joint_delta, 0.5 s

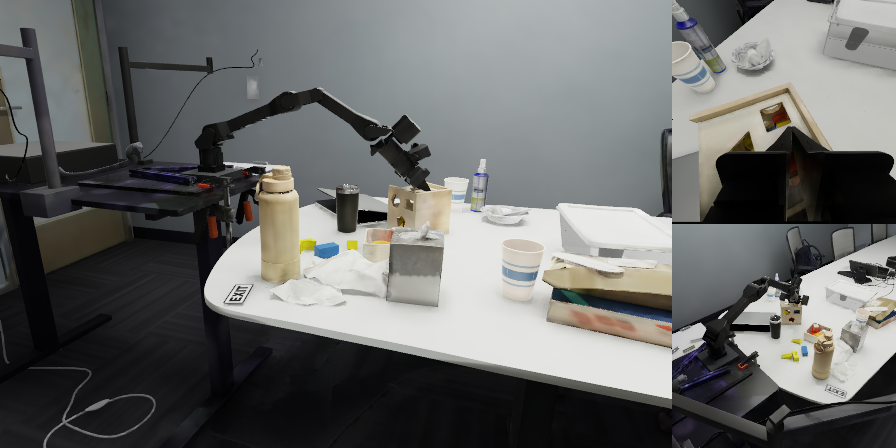R joints 8 159 127 -14 -13 -12, 658 128 143, 64 32 -70, 43 -90 -1, 0. Camera 827 -1191 421, -31 91 -29, 95 33 0

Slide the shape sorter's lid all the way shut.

R498463487466499495540
